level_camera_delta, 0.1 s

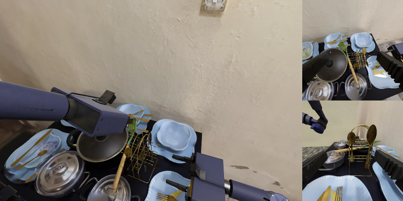R 76 450 194, -94 7 35, 35 0 94, 78. L -95 270 267, 37 71 60, 86 0 -52, 80. Base. Camera 626, 0 63 78, 100 0 0

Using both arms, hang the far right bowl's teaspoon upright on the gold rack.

R506497498500500500504 L500500500500500500501 B500500500
